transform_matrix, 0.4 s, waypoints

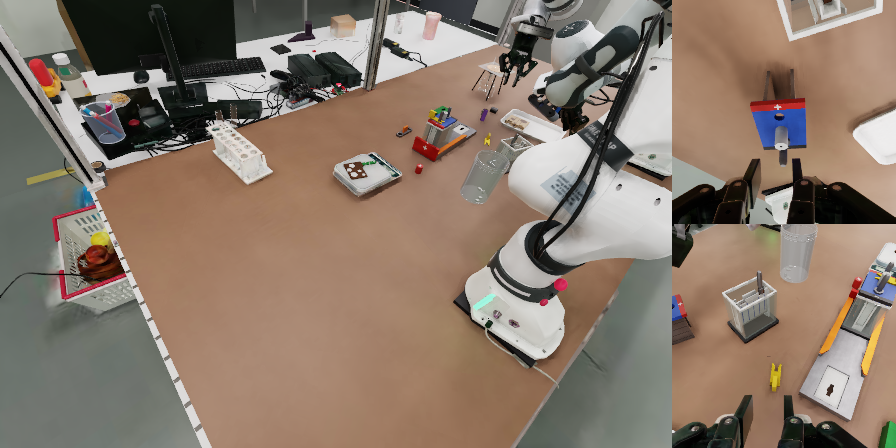R 458 -196 193, -35 61 -71, 84 54 6, 30. L 177 -103 169, -30 -48 -82, 86 -52 -1, 30. Camera 4 1103 672, 47 -47 -75, -64 -76 8
right matrix: -0.417 0.841 -0.345 0.458 0.579 0.538 0.613 -0.196 0.701 0.056 -0.711 0.193; gripper: 0.030
left matrix: 0.421 0.855 -0.303 0.177 0.705 -0.518 -0.484 -0.103 -0.571 -0.010 -0.821 0.169; gripper: 0.030

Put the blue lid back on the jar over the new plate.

right matrix: -0.414 0.835 -0.362 0.460 0.534 0.545 0.647 -0.191 0.737 0.074 -0.672 0.199; gripper: 0.031
left matrix: 0.395 0.879 -0.269 0.171 0.724 -0.478 -0.498 -0.110 -0.566 0.002 -0.825 0.152
